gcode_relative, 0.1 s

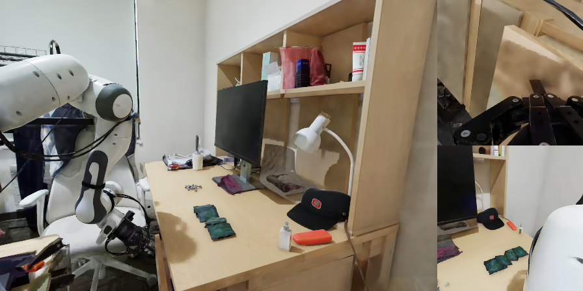R 440 232 -173, 63 -46 -62, 71 3 70, 0. Camera 191 -551 390, 58 80 -16, 81 -59 2

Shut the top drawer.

G91 G1 X10.3 Y-3.1 Z0.1 A-1.3 B-1.2 C1.8 S0.2
